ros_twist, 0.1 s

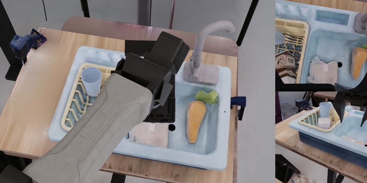R 336 -98 125, 41 8 -91, 17 -98 -1, 56. Camera 8 -143 786, 51 10 -85, 19 -98 0

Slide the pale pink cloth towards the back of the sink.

twist: {linear: {x: 0.007, y: -0.016, z: -0.115}, angular: {x: 0.00, y: 0.00, z: 0.00}}
gripper: {position: 0.012}
